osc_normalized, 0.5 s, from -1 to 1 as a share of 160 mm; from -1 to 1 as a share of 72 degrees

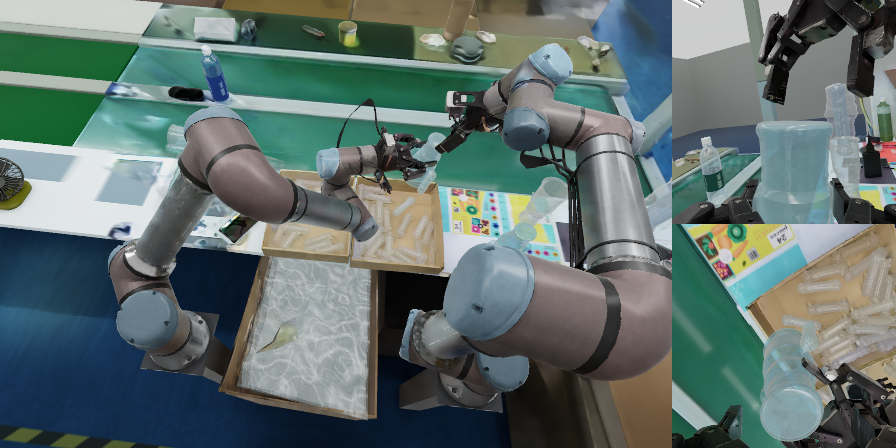R 517 -261 323, 21 37 -90, -87 50 0, 87. L 533 -239 248, 34 -93 -12, -93 -32 -17, 60. Camera -171 -30 1003, 51 3 -86, 11 -99 2

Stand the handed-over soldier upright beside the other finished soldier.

[0.045, 0.066, -0.138, 0.023, -0.043, 0.014, -0.99, 0.000, 0.000, 0.000, 0.000, 0.000, 0.000, 0.53]
